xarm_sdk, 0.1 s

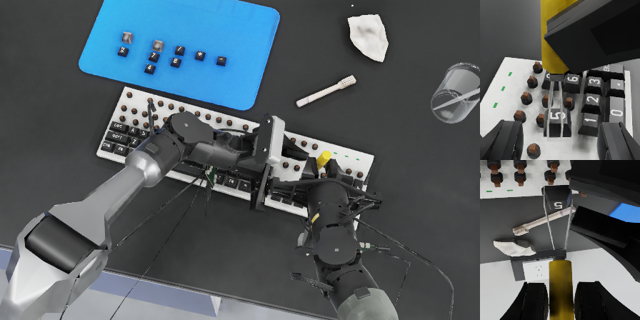R 459 -92 127, 82 16 -55, -12 99 12, 13. L 466 -62 65, 9 -89 -46, -100 -7 -6, 40. Camera 114 -38 990, 36 8 -93, 21 -98 0
right.set_servo_cartesian([459.1, -91.7, 127.2, 167.7, 55.7, 176.6])
right.set_gripper_position(116)
left.set_servo_cartesian([465.7, -62.0, 65.4, -173.0, -62.6, -92.3])
left.set_gripper_position(341)

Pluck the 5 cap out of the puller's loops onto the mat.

right.set_servo_cartesian([458.6, -93.8, 134.1, 164.5, 55.8, 172.9])
right.set_gripper_position(0)
left.set_servo_cartesian([471.1, -76.0, 65.0, -172.0, -62.6, -92.5])
left.set_gripper_position(343)
